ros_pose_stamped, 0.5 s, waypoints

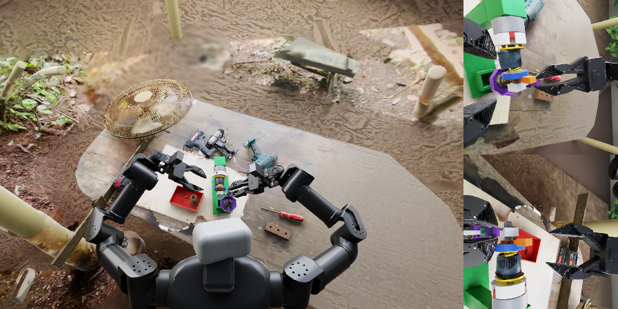R 438 -33 198, -2 82 -57, 100 2 0, 14. L 469 89 218, -14 -81 -57, -98 17 0, 58. Camera -123 -17 1357, 55 -2 -83, 0 -100 2
right_pose: {position: {x: 0.4384, y: -0.0332, z: 0.1979}, orientation: {x: -0.619, y: -0.632, z: -0.325, w: 0.333}}
right_gripper: {position: 0.0139}
left_pose: {position: {x: 0.4690, y: 0.0891, z: 0.2176}, orientation: {x: 0.570, y: -0.679, z: 0.297, w: 0.353}}
left_gripper: {position: 0.0580}

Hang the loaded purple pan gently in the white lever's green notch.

right_pose: {position: {x: 0.4387, y: -0.0336, z: 0.1955}, orientation: {x: -0.621, y: -0.633, z: -0.323, w: 0.331}}
right_gripper: {position: 0.0268}
left_pose: {position: {x: 0.4690, y: 0.0891, z: 0.2177}, orientation: {x: 0.570, y: -0.679, z: 0.297, w: 0.353}}
left_gripper: {position: 0.0587}
